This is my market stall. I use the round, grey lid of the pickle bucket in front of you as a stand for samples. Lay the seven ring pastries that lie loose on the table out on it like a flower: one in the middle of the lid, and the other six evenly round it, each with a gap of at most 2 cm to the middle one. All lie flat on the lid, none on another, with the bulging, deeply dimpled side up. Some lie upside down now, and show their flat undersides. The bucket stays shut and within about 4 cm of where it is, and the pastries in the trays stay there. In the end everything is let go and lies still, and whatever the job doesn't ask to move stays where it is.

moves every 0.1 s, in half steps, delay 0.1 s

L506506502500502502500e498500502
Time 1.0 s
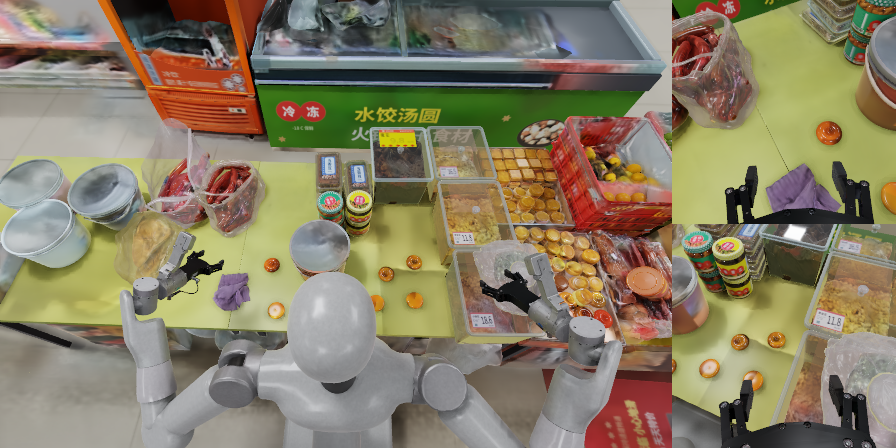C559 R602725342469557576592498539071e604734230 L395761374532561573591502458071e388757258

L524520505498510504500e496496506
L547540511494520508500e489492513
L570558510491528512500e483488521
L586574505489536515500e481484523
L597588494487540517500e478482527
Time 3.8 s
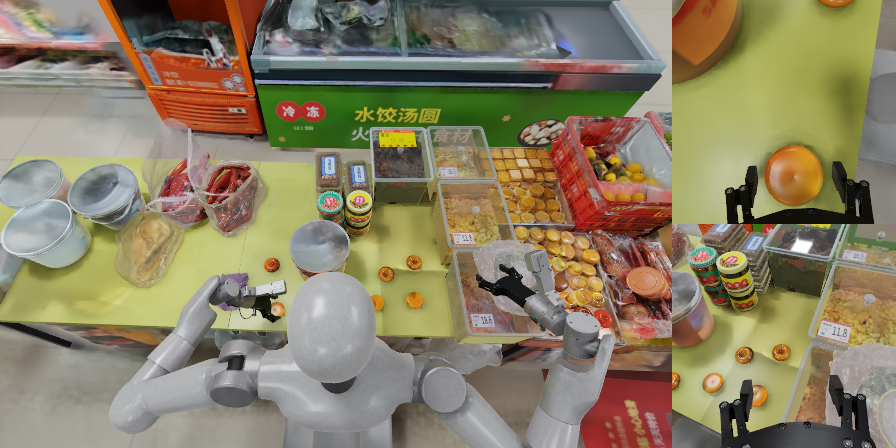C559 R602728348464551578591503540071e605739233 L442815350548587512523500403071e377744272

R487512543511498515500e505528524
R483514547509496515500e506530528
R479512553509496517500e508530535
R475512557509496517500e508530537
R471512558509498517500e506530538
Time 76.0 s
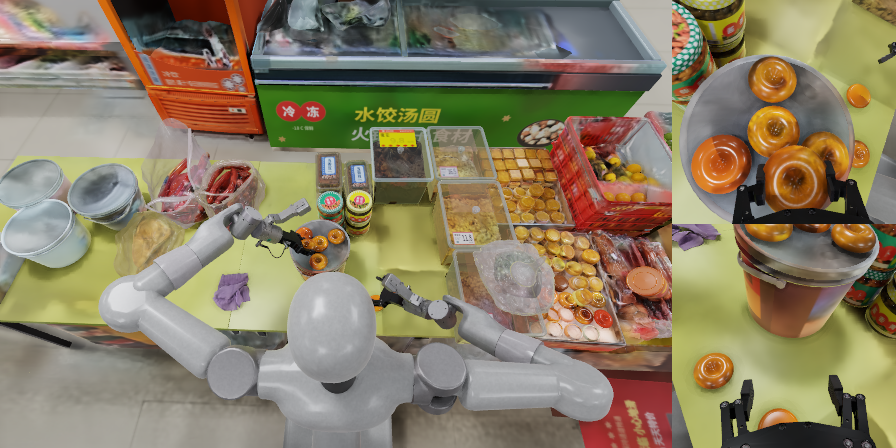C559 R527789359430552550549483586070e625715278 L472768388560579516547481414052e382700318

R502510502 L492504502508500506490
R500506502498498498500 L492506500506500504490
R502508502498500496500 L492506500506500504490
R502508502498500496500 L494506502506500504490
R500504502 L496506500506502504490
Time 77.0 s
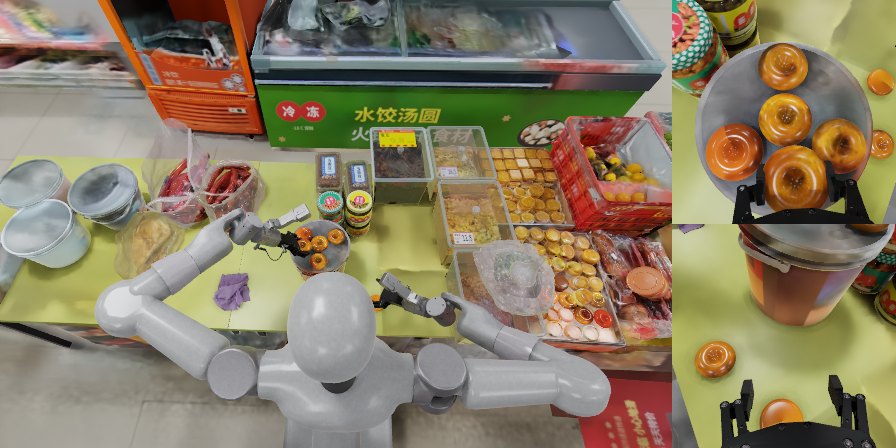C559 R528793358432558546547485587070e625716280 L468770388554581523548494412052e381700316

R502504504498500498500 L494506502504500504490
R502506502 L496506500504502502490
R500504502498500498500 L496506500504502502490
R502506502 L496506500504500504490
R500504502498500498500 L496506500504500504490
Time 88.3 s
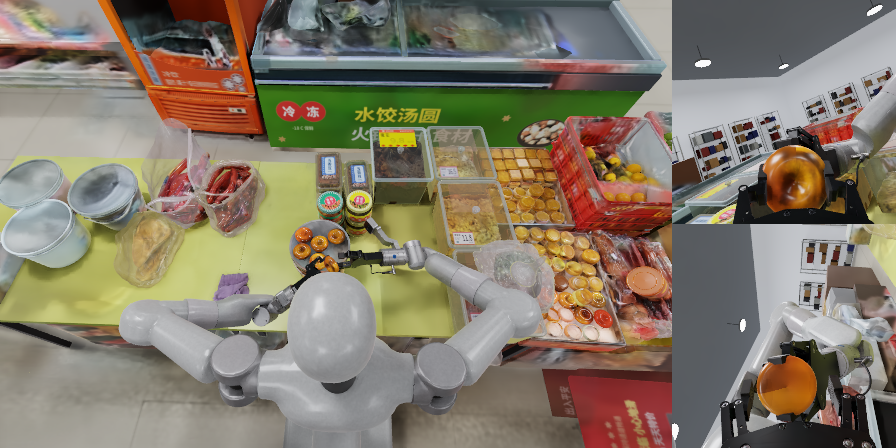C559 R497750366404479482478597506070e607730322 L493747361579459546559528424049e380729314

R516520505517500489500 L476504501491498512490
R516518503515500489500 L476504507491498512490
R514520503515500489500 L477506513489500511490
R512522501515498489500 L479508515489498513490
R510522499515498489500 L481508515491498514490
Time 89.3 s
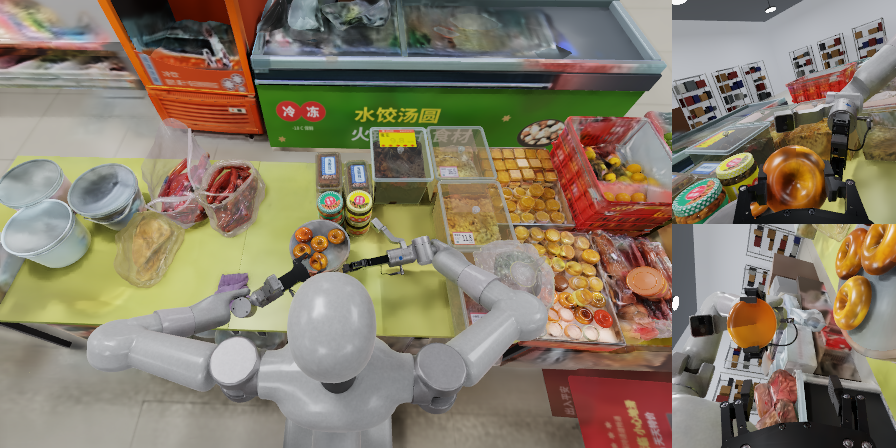C559 R502764365403506478498595531070e609727320 L483751367584485552554524419049e372718298

R508522494515500489500 L489508523489498511490
R506524494515498489500 L491508523489500511490
R504522494515498489500 L491506523491500514490
R504522494515498489500 L493506524491498514490
R506522494515498489500 L492506526491498512490
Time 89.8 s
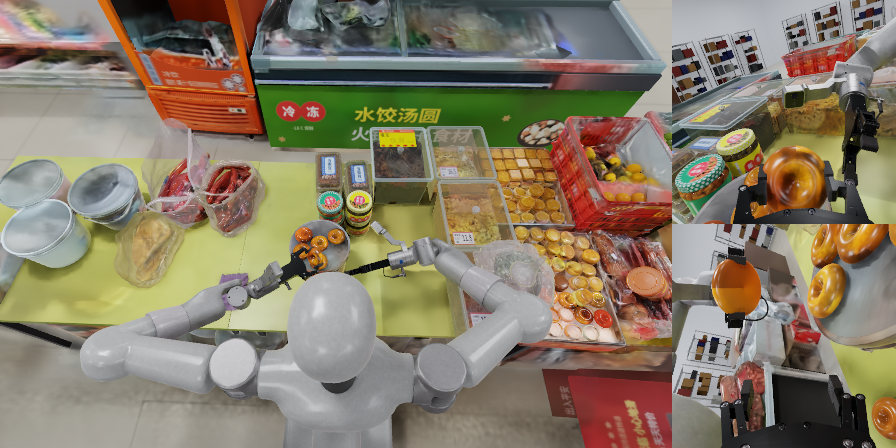C559 R504771364404519478508590543070e611725319 L481754373585500553552522417049e371716295

R504522494515500489500 L495506524491500512490
R502522494515500489500 L494508526491500512490
R504524492515498487500 L494506526491500512490
R502524492515498487500 L496508526491498512490
R502522492515498489500 L496506528491498512490
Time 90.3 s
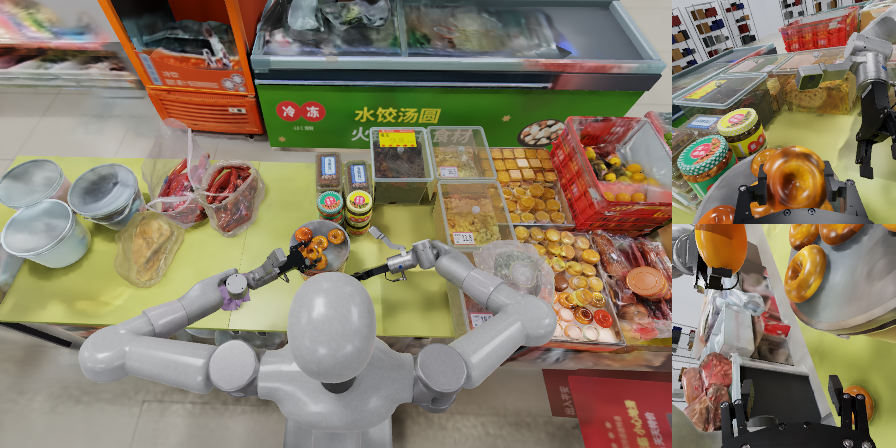C559 R505778362408533481518582555070e612724317 L479757379583514553550519416049e371714295

R502522492515498489500 L498508526491500512490
R502522494515498489500 L498506526491500512490
R500522492515498489500 L501508524491500514490
R499522490515498489500 L500506526491500514490
R499522490515498489500 L500506526491500512490
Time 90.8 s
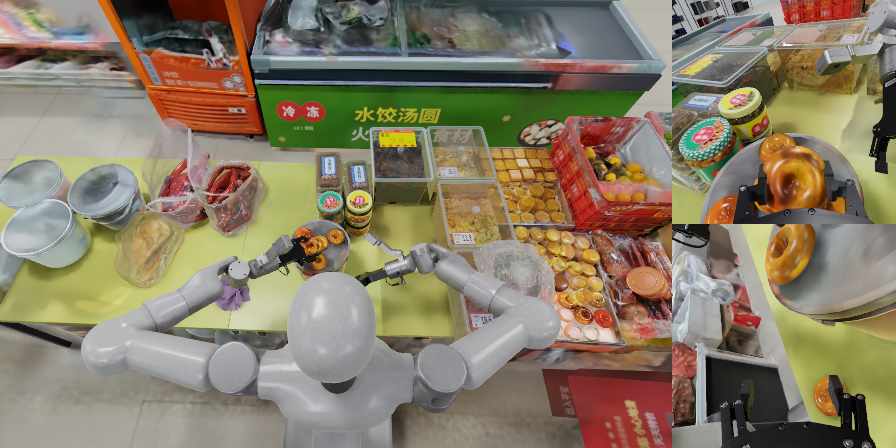C559 R506785360412545485525571565070e613723315 L479759385581528552549516414049e372713299

R499522490515498489500 L500506526491500512490
R499522490515498489500 L500508526489500511490
R499522490515498489500 L502506526491500512490
R497522490515500489500 L502508526491500514490
R497522490515500489500 L502508526489500513490
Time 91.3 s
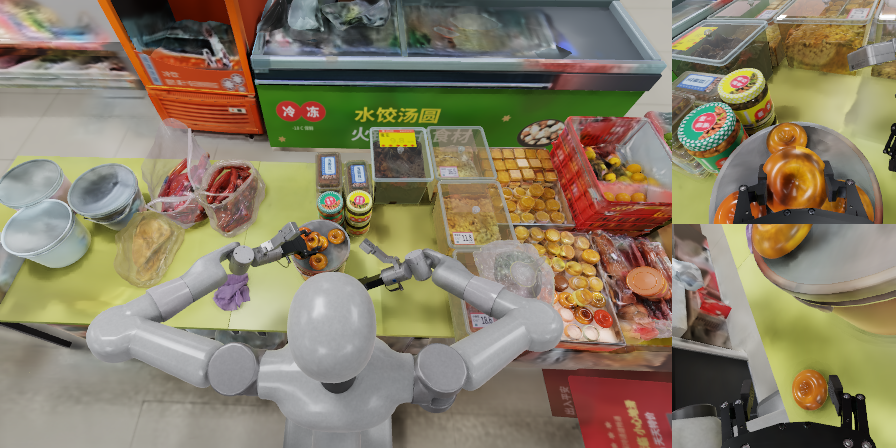C559 R505792358418556491532559575070e614723314 L479762391577542549548513413049e375710305

R495522488513498489500 L502506526491500512490
R495524486513498489500 L502506526491500512490e512498529
R493524486515498489500 L502508526489498511490
R493524484513498489500 L505510524489498511490
R493524484513498489500 L505510522489500511490
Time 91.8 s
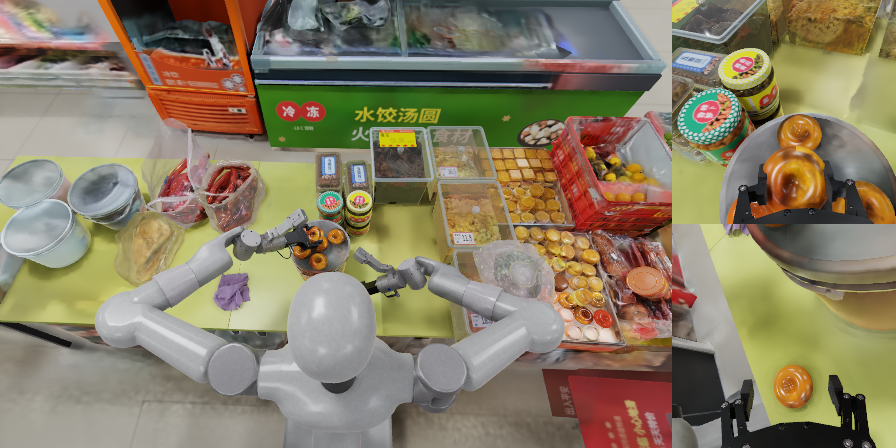C559 R504799355425566499537544582070e615723313 L479764397571554545548509413049e378708313

R491524483513496489500 L505506524491500512490
R489522483513496489500 L504508526491500514490
R489522483513498489500 L506508526491500512490
R491512485506498494500 L505502516496500506490
R491512485506498494500 L503504514494500508490
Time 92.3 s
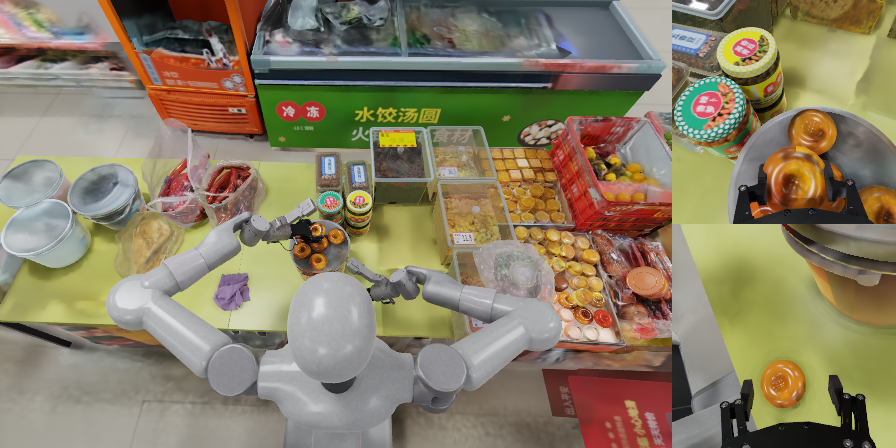C559 R503805353432573506540530587070e614724314 L480767403565565540547507412049e384705321

R493518490511498491500 L503506518491500510490
R491514485506496492500 L505502516496500508490
R491512487506498494500 L503504514496498506490
R493514490508498492500 L503506516494498508490
R491514485508498492500 L503504516494500508490
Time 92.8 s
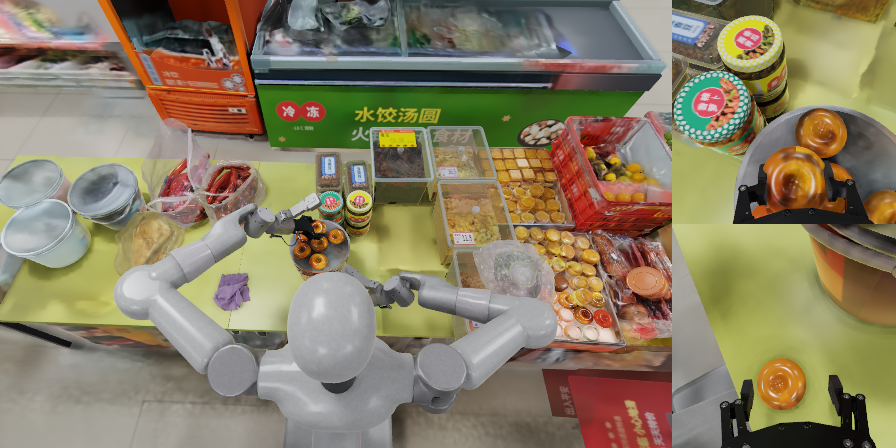C559 R502808351437577512541520589070e613726316 L481768406561571536547504412049e388703326

R493508490504498496500 L503502510
R493508490504498496500 L501504510496500504490
R494510494506498494500 L501506510496500506490
R491508489504498494500 L503504510496500506490
R492508492504498496500 L501504510496500506490
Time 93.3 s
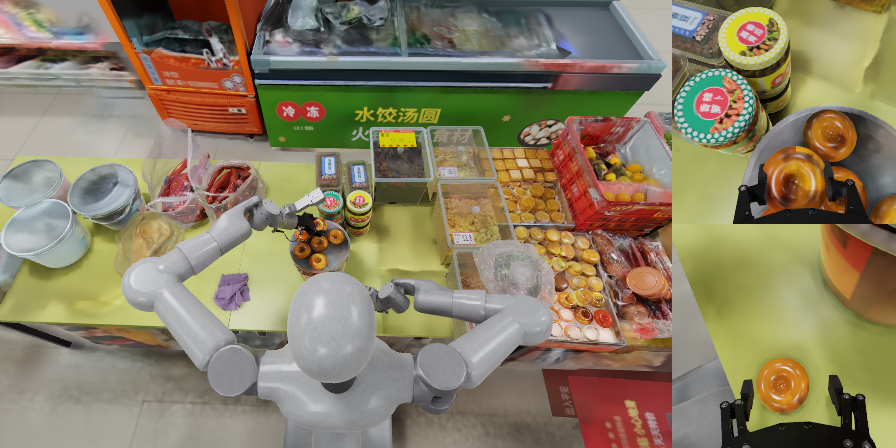C559 R500811349441579516542513590070e611727317 L481769409557575533547503412049e392701330

R493506490504498496500 L501504510496500506490
R494508492 L502506508
R492506492502498498500 L502504506498500504490
R494506494504498496500 L500506506496498504490
R494504494 L502504506
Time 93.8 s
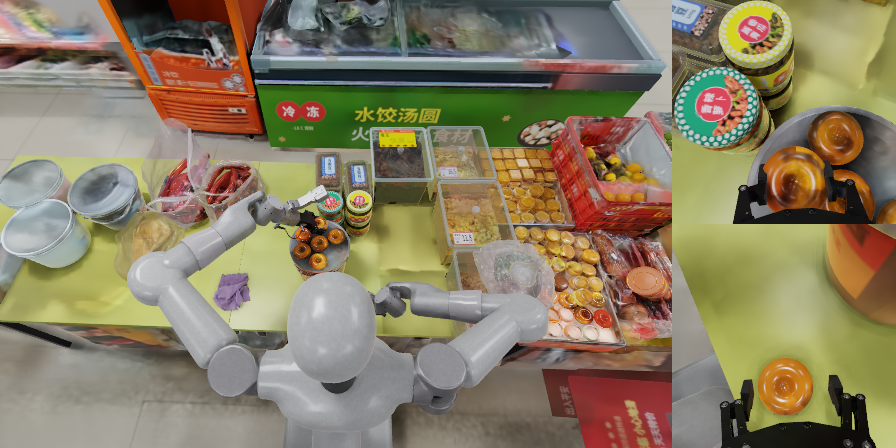C559 R499813348444580519541508591070e610729319 L482770411555578531547502412049e395700333

R494504494502498498500 L502504504498500504490
R496506496504500498500 L502506504
R496506494502500496500 L500504506498500504490
R494504492502498496500 L498504506
R494502496 L500504504498500504490
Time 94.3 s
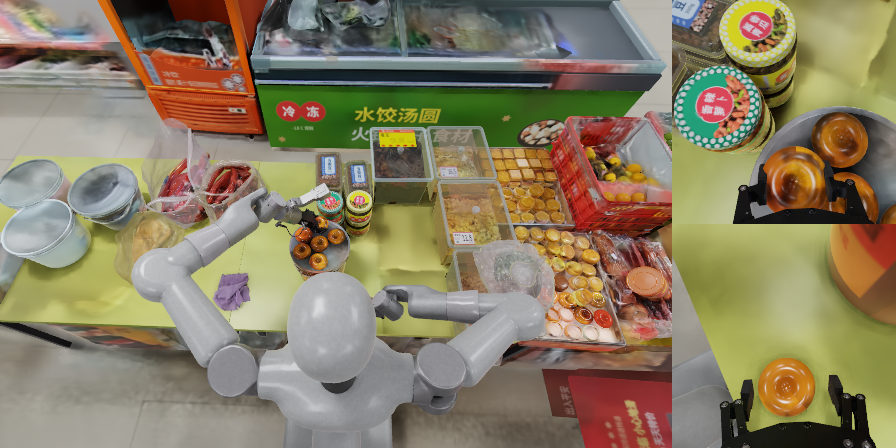C559 R499814348446581521541504591070e608730320 L482771412553580529547501412049e397700335

R496504496 L500506504
R496506496502500498500 L502504504498500504490
R496506498504500496500 L500506504
R496506494 L500506504498500502490
R496504494502498498500 L500506504
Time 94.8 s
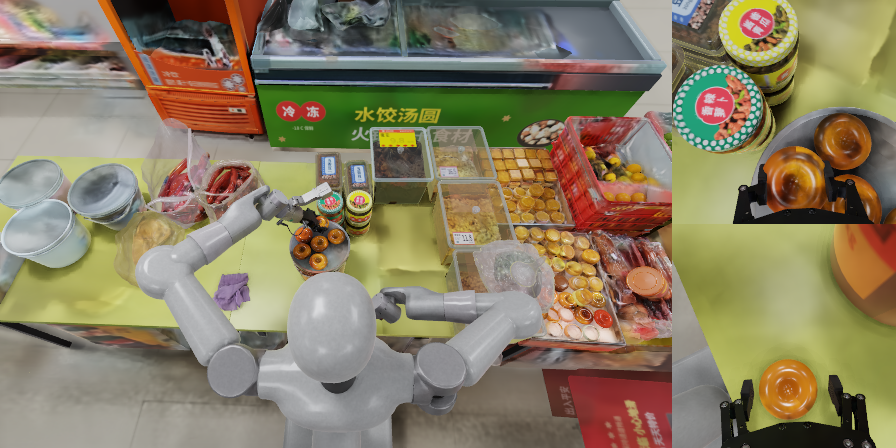C559 R498815347447582523541501591070e607731321 L483771413551581528547500412049e399699336

R498502498 L500506502
R496500498 L498504500
L498504500
L498504500
hold
hold
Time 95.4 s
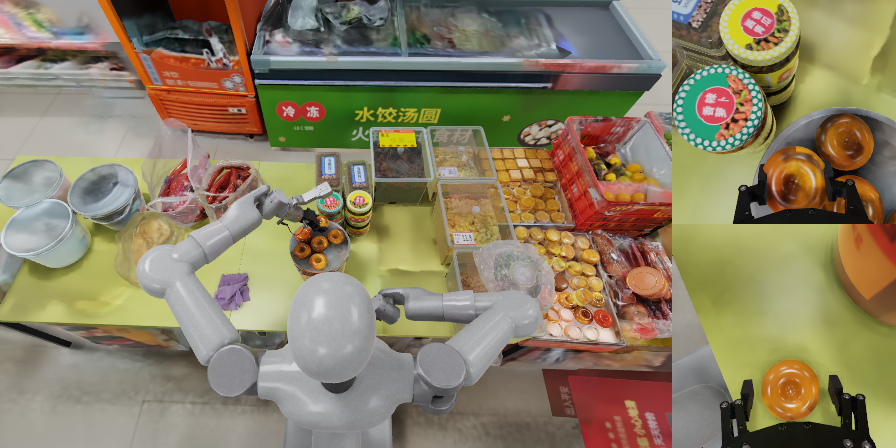C559 R498816347448582523541500591070e607732322 L483772413551582527547500412049e399699337

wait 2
R500510500 L500512502498500502490
R500522502 L500522502
R500528500 L502528500
R498528498 L502526502
R498518498 L502516500
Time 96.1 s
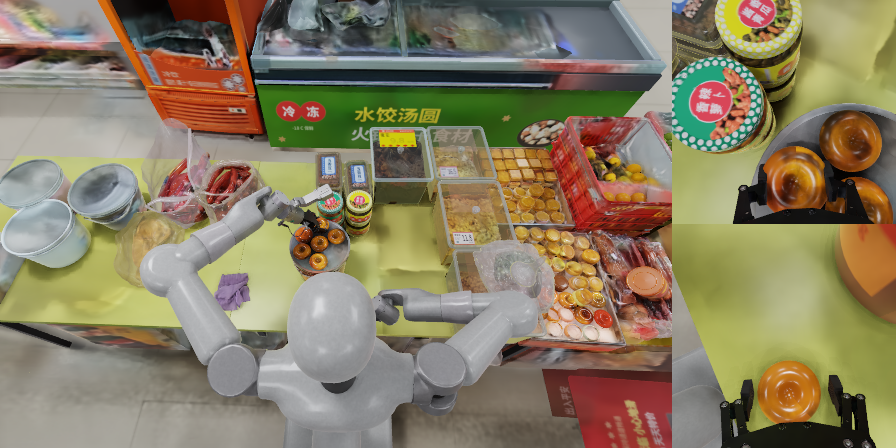C559 R498819347448582524541500591070e606733322 L482776414550582526547500412049e400701338

R498514496 L500512500
R500514498 L502512500
R500512498500500500460 L500510500500500500514
R500504498500500500460 L502502500502500500510
R500500500500500500460 L500502500500500500508
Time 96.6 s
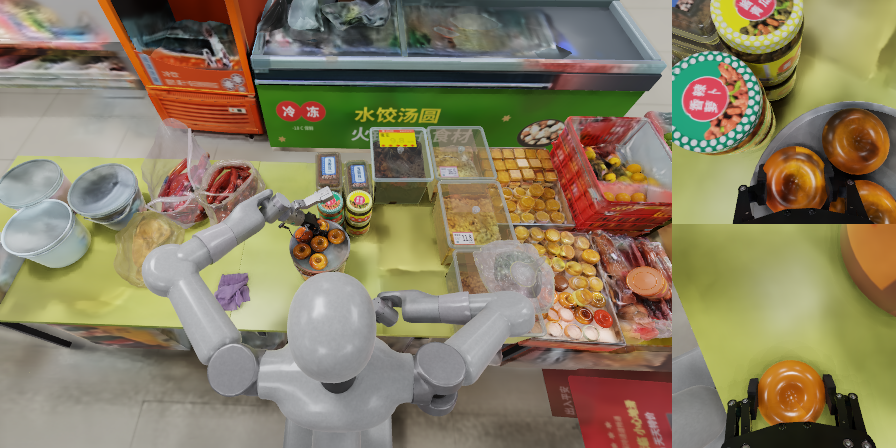C559 R497823347448582523541500591056e605735322 L483779414550582527547500412054e401702338

R500500500500500500460 L496502502
R500500500500500500460 L496502502
R500500500500500500460 L496502502
R500488500 L496494502
R500478500 L498486502
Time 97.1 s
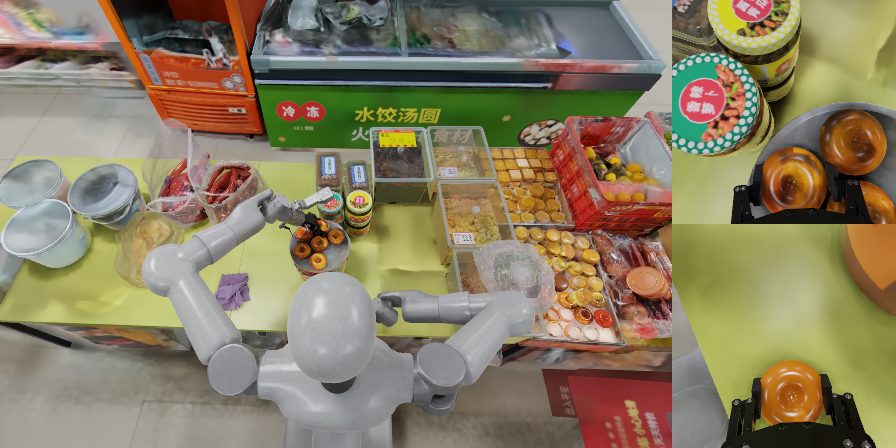C559 R497823347448582523541500591052e605735322 L483779414550582526547500412058e401702338

R500468504 L498476502
R500468506 L502468500
R500480506 L504472498500500498512
R500490504 L506482498500500498512
R500496502 L506488498500502498508
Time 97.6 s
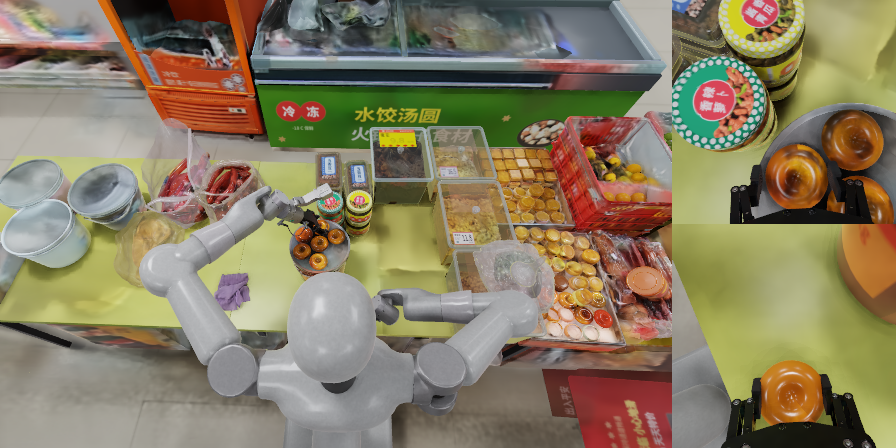C559 R497818347448582523541500591052e606733322 L482775414549583527548500412065e400700337

R500496502 L506486498
R500496504 L506486498
R500496502 L504486498
L504486498
L504486498
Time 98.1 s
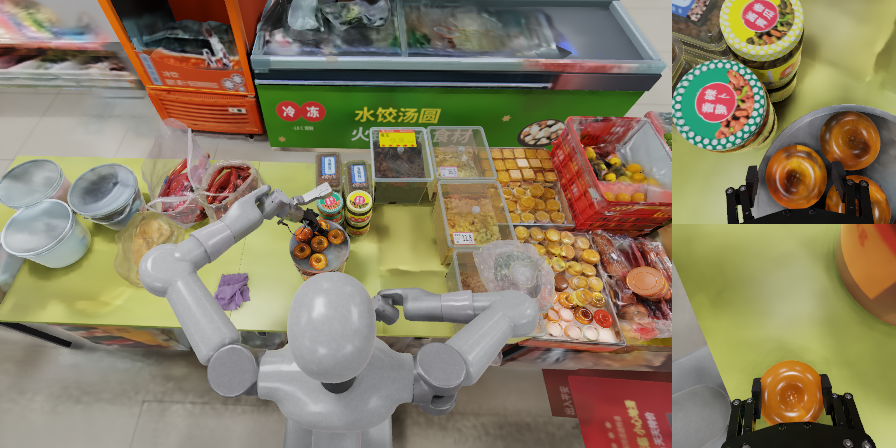C559 R497817347448582523541500591052e606732322 L482773414550582527548500412070e400700337

L506486498
L506488498
L506490498
L506492496
L506492496
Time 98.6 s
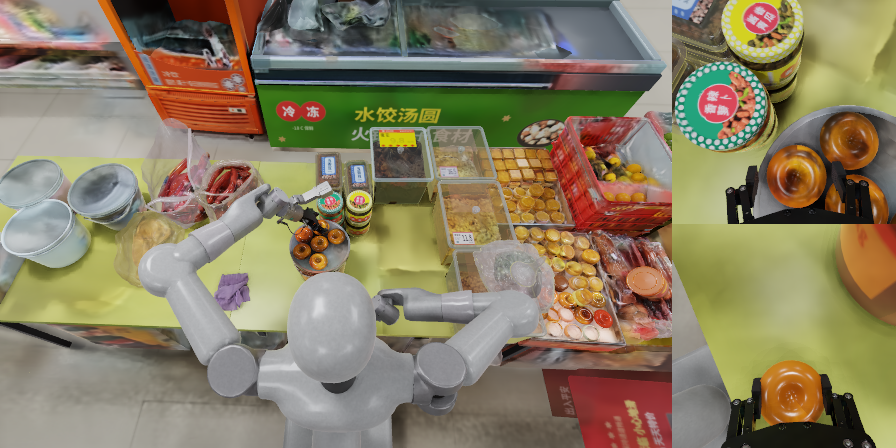C559 R497817347448582523541500591052e606732322 L482772414550582527547500412070e400699337

L504494498
hold
hold
L494498498e494502496
L476490495500500496500e477506483
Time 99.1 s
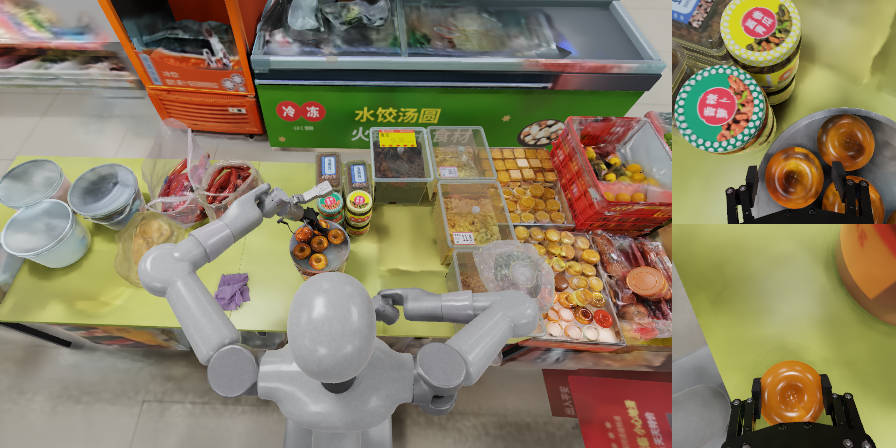C559 R497817347448582523541500591052e606732322 L483771414550582527547500412070e399699336

L449482489501500490500e454514465
L423476483501500488500e435524446
L401474474503500486500e426530430
L388472465505500486500e423532413
L376474455505498490500e426532401
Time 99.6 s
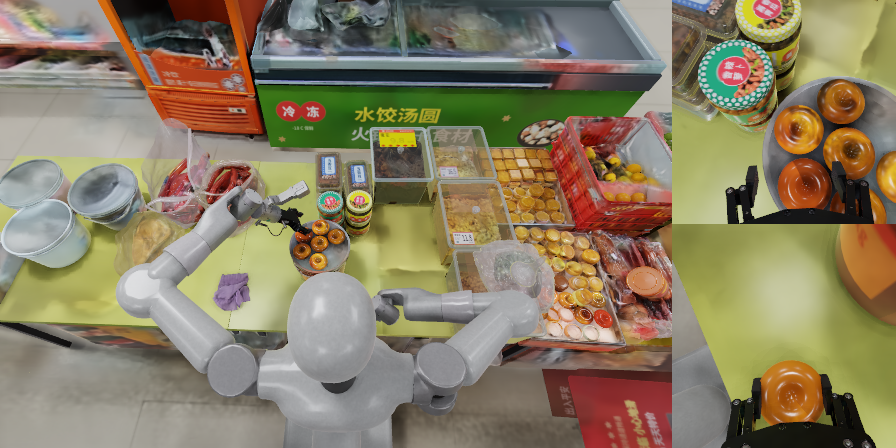C559 R497817347448582523541500591052e606732322 L465765409558577527545497411070e387704324

L373476444504498492500e436532394
L375482439504498496500e446530391
L384488437504496500500e460526395
L401492440e471520408
L425496451502496502500e482516429
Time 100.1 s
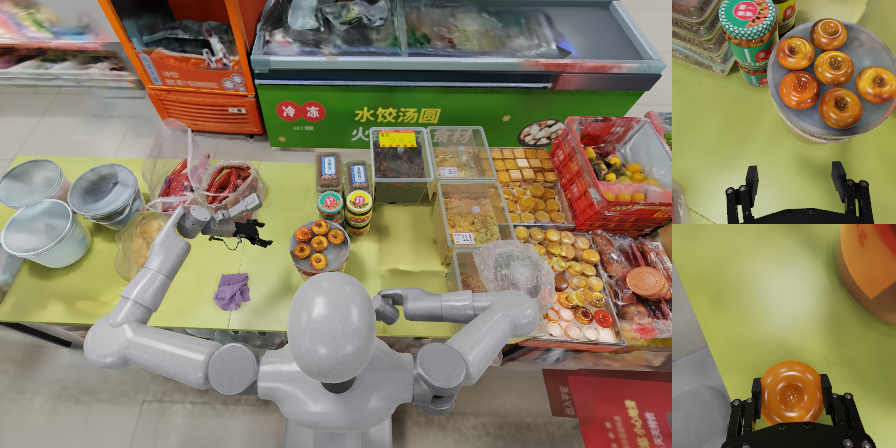C559 R497817347448582523541500591052e606732322 L435760394560574530546499411070e373711300

L456500469e491510455
L483502487e497504482
L496502496
hold
hold
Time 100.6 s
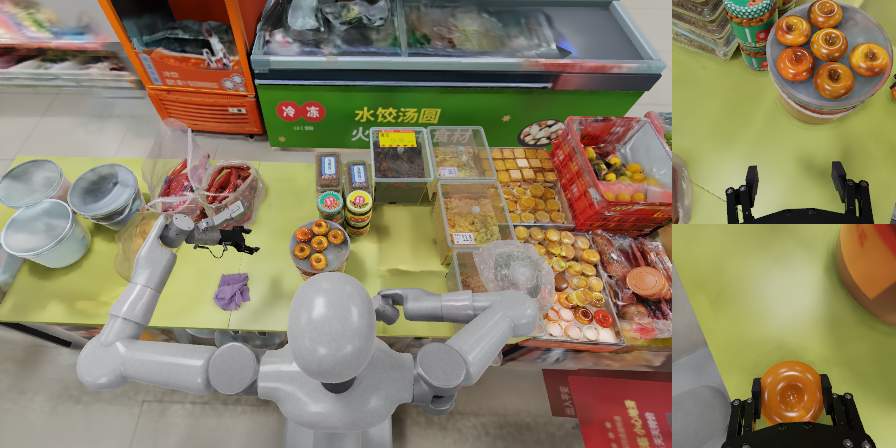C559 R497817347448582523541500591052e607731322 L427759389559574532547500412070e371713291

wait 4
R507484518500502500490e506490498
R523436557500506498490e517466491
R538370596502510498490e529438482
R546314607506510500490e536422470
R545290585508506502490e536424462
R537308548508504506490e530438460
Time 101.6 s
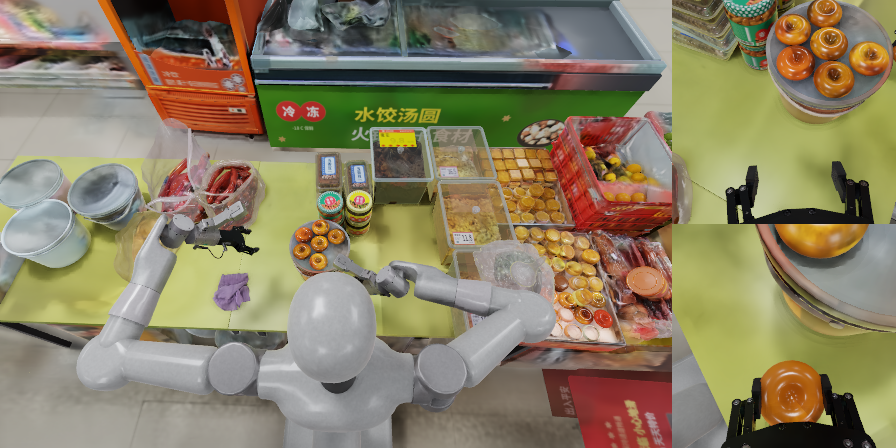C559 R505790362450583524545502589052e612721318 L427760389559574532547500412070e371713291

R525370521506502504490e520460469
R511444511e509484486
R502486504
hold
hold
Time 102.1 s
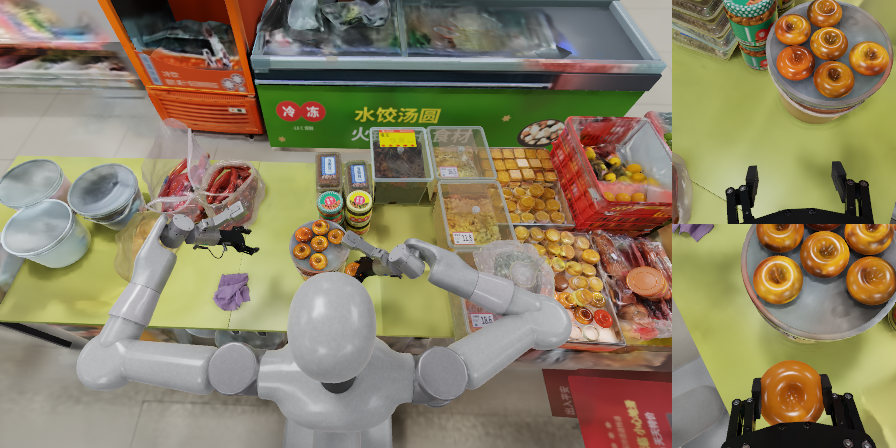C559 R509768366449582527546500589052e614713314 L427760389559574532547500412070e371713291

hold
R491502514e493500512
R469506548500504502490e471498544
R443514581498506502490e443492579
R426518596498508498490e420488595
R427516588500508496490e417488585
R445512557e439490556
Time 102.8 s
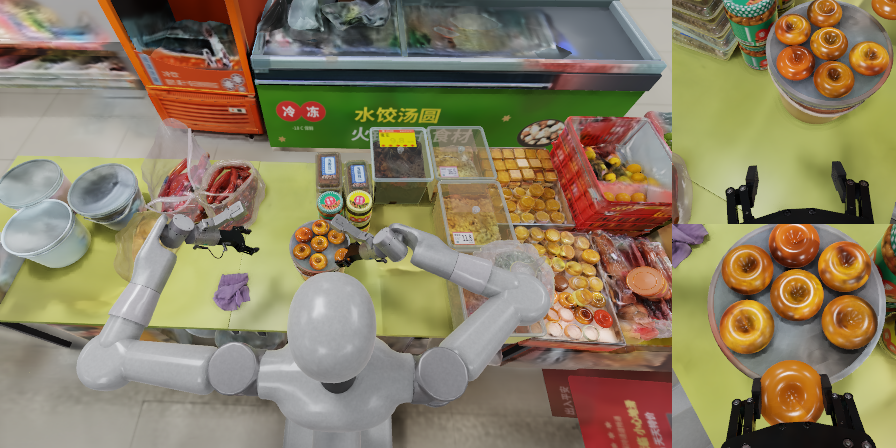C559 R499771383450582529552501586052e605712327 L427760389559574532547500412070e371713291

R473506522e473496524
R492502506
hold
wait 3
R502512502
R502522504
